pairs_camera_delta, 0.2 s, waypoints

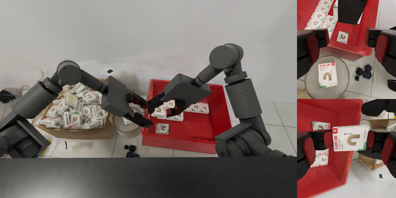R 64 74 792, -47 49 73, -88 -24 -41, 58. L -7 87 798, 64 45 63, 9 77 -63, 106. Base. Camera 968, -1 -57 -82

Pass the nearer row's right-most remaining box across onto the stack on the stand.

R: position x=+0 y=+0 z=+0 grip=-11 | L: position x=+45 y=-9 z=-17 rotation rx=+2.1 ry=-4.4 rz=+7.0 | base forward=+0 left=+0 turn_left=-0.1
